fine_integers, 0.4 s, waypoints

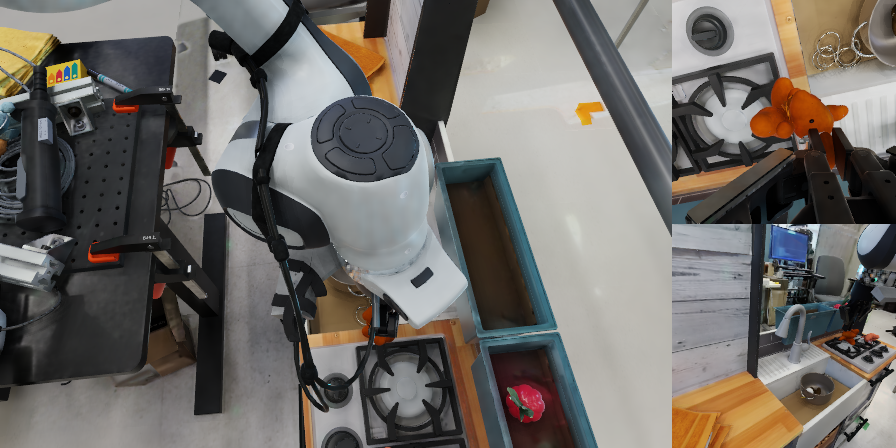R 667 -207 137, 14 -4 -99, 19 98 -1, 14. Camera 589 -370 701, 2 45 -89, 100 -6 -1
66660,-20663,13713,2835,29871,-346,1372

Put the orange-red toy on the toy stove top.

69576,-29753,13704,-2955,29216,-1854,30
